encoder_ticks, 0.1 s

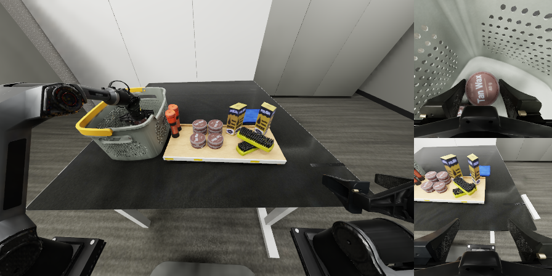R joints 5 -4 -28 -4 72 1, 90 -338 202, 78 -2 -63, -2 -100 1, 106. L joints -1 136 -102 35 35 -56, 573 343 36, 50 28 -82, 44 -90 -4, 71. Camera -22 -24 439, 73 -2 -68, -4 -100 -1
2099,1999,1733,2007,2868,2063,106,2032,3594,884,2451,2443,1410,71

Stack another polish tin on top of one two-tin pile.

2099,1999,1733,2007,2868,2063,106,2027,3501,811,2345,2561,1549,31
